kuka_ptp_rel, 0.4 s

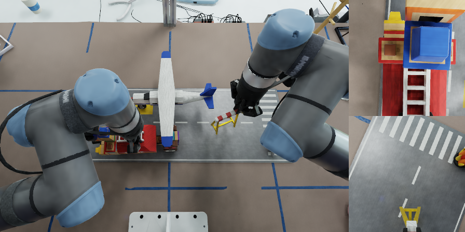R joints 42 -60 108 -108 119 123, 448 -237 152, -8 -6 -99, -92 -37 10, 14. L joints -27 -128 -107 -79 -108 -163, 365 95 127, 0 0 -100, 100 5 0, 33. Camera 226 -18 691, 35 -1 -94, -1 -100 1

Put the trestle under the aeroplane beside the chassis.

R: PTP_REL {A1 -2.96, A2 4.63, A3 -5.25, A4 4.26, A5 -3.40, A6 16.58}
R: GRIP(0.0)
L: GRIP(0.4)
